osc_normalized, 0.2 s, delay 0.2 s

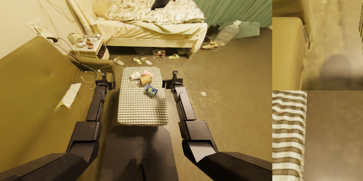R 613 -256 110, 85 -6 -52, 1 -99 12, 99. L 608 260 101, 84 7 -53, 0 -99 -14, 99. Base. Camera 218 23 617, 51 0 -86, 0 -100 0

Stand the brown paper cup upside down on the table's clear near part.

[0.000, 0.000, 0.000, 0.000, 0.000, 0.000, -0.98, 0.000, 0.000, 0.000, 0.000, 0.000, 0.000, -0.98, 0.064, 0.000, 0.000]
